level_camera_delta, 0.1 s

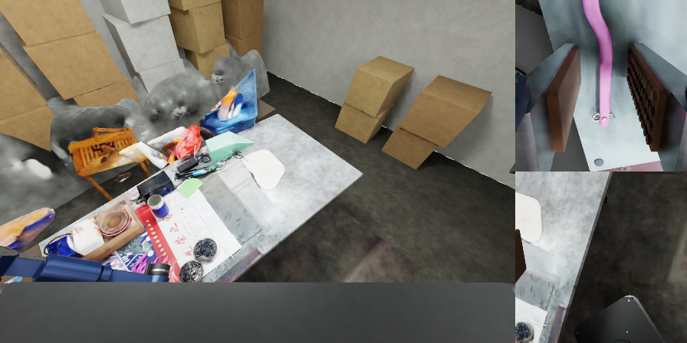R 509 310 226, 1 82 57, 78 34 -51, 75. L -302 1027 89, -1 100 0, -43 0 90, 24. Base. Camera 1049, 0 78 63, 100 0 0

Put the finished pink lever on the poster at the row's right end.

R500500500500500500500 L500501500500500500501 B500500500
